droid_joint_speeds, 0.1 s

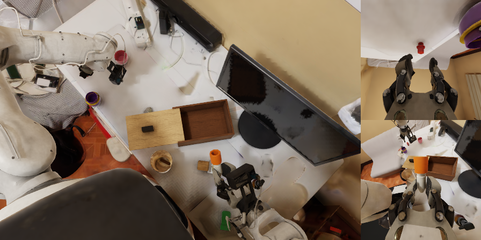R joints -47 -38 34 -111 -18 -31 33, 337 -2 228, 3 92 -38, 96 -13 -24, 23. L joints 42 -7 -11 -96 42 -33 -71, 207 589 71, -26 43 -87, -86 -51 0, 40. Camera 200 -2 1041, 17 22 -96, 79 -61 0

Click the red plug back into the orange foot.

[0.00, 0.00, 0.00, 0.00, 0.00, 0.00, 0.00, 1.00, 0.03, -0.04, 0.02, 0.11, 0.00, 0.02, 0.10, 0.67]
